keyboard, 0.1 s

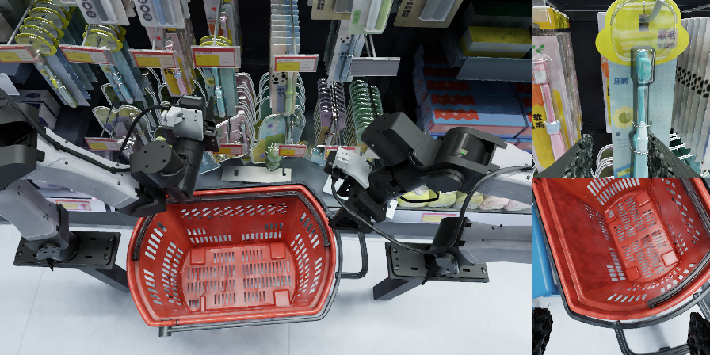R 149 654 261, -57 82 -7, 32 30 90, 82. L -117 581 453, 15 -6 99, 99 2 -15, 36. Camera 1222, 1 90 44, 100 -2 0

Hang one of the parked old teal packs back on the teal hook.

R> x1 L> d3 r1 w7 q1
